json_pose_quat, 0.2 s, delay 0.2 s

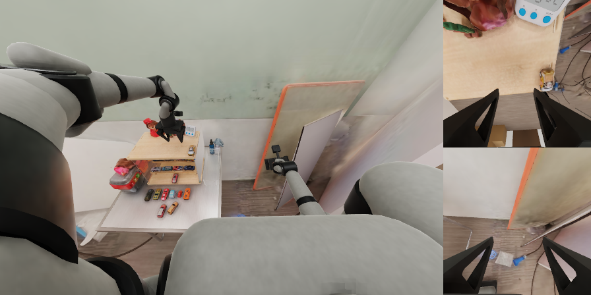R 580 -292 64, 72 -15 -68, 0 -98 22, 89. L 520 273 313, 1 1 -100, -13 -99 -1, 62. Base. Camera 67 61 693, 72 -1 -69, -2 -100 0
{"right": {"position": [0.580, -0.292, 0.064], "rotation": [0.101, 0.915, 0.041, 0.389], "gripper": 0.089}, "left": {"position": [0.520, 0.273, 0.313], "rotation": [0.005, -0.998, 0.066, -0.002], "gripper": 0.062}, "base": [0.000, 0.000, 0.000]}

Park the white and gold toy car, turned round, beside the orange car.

{"left": {"position": [0.519, 0.273, 0.313], "gripper": 0.063}, "base": [-0.006, -0.019, 0.000]}
